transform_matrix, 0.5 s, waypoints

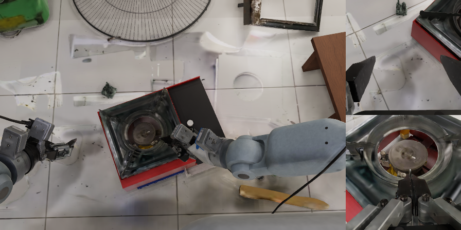R 356 86 130, 32 67 -67, 89 -46 -3, 2. L 353 355 226, 53 -24 -82, -42 -91 -1, 81. Camera 105 62 1183, 30 -1 -96, -2 -100 0
right matrix: 0.323 0.889 0.323 0.356 0.586 -0.456 0.669 0.086 0.743 -0.027 -0.669 0.130; gripper: 0.002
left matrix: 0.739 -0.419 0.528 0.353 -0.346 -0.908 -0.236 0.355 0.578 -0.009 -0.816 0.226; gripper: 0.081

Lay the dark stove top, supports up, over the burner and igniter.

right matrix: 0.323 0.890 0.321 0.353 0.588 -0.454 0.669 0.081 0.741 -0.028 -0.671 0.122; gripper: 0.000
left matrix: 0.739 -0.419 0.528 0.353 -0.346 -0.908 -0.236 0.355 0.579 -0.009 -0.816 0.226; gripper: 0.080
